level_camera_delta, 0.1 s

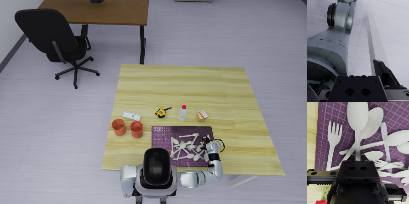R 367 1159 424, -12 95 29, -92 1 -39, 8. L -164 1428 234, -5 93 37, -98 3 -19, 57. Camera 1184, 1 82 57, 100 -1 0

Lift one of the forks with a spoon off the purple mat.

R502486500500501500492 L500500500500500500498
